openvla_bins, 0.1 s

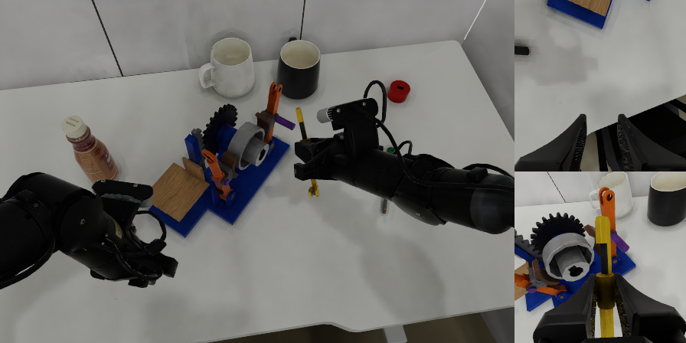R 78 -38 650, -54 -26 80, 84 -28 47, 16. L -162 140 572, 12 48 87, 97 13 -21, 30. Camera 687, 0 -50 -86

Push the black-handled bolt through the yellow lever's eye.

135 123 128 122 132 140 0 124 131 129 128 133 142 77
